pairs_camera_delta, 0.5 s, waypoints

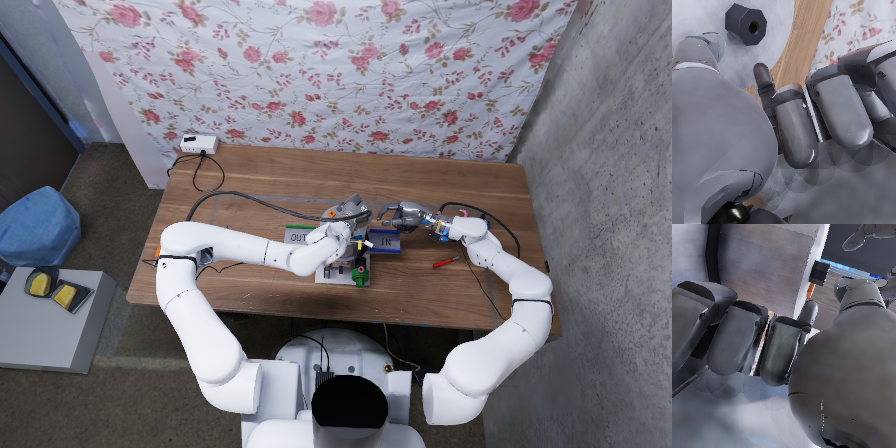R 145 -10 1216, -89 43 -16, 36 43 -83, 23, tips -57 -147 228, -55 -178 229, -21 -142 134, -1 -145 130, 17 -145 120. L 42 1 1192, -43 7 90, 50 -81 31, 30, tips -77 147 216, -77 189 216, -35 150 115, -15 151 116, 7 157 113. Camera 1264, 2 -51 -86

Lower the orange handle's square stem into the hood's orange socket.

R: position x=+0 y=+0 z=+0 rotation rx=-0.1 ry=+0.0 rz=+0.0 grip=+2 index index_x=+0 index_y=+1 index_z=+0 middle middle_x=+0 middle_y=+0 middle_z=+0 ring ring_x=+0 ring_y=+0 ring_z=+0 | L: position x=-10 y=-11 z=-10 rotation rx=-4.8 ry=+12.0 rz=-18.8 grip=-1
